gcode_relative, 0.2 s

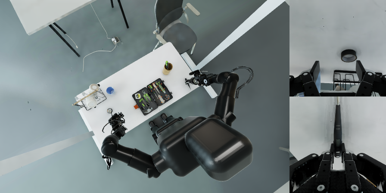R 314 -431 32, 32 -1 -95, 17 99 4, 16. L 386 367 94, 51 8 -86, -15 99 0, 69. Camera 259 119 1180, 13 -7 -99, -53 -85 -1

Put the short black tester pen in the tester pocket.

T1 G91 G1 X5.5 Y14.4 Z23.6 A0.1 B0.1 C0.2 S0.0
T2 G91 G1 X0.0 Y0.0 Z0.0 A0.0 B0.0 C0.0 S70.0
